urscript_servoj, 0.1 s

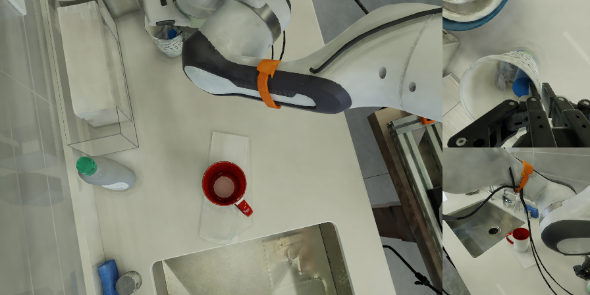R joints -31 34 -18 -92 15 139 -95, 524 -546 107, 17 -20 -97, -63 73 -26, 7. Camera 554 -162 889, -5 -17 -99, -96 28 0
servoj([-0.5334, 0.5960, -0.3221, -1.6058, 0.2580, 2.4274, -1.6573])
rq_move(234)

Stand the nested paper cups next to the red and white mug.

servoj([-0.5349, 0.5968, -0.3190, -1.6101, 0.2590, 2.4480, -1.6591])
rq_move(233)
